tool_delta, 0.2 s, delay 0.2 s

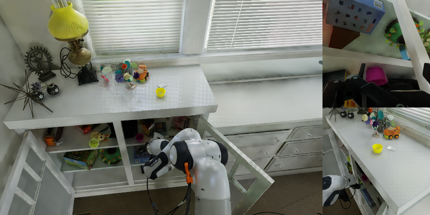R -115 1137 752, -43 75 50, -83 -11 -55, 87. Camera 793, 0 71 71, 100 -1 0

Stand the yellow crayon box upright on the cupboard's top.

R479446489502493494500
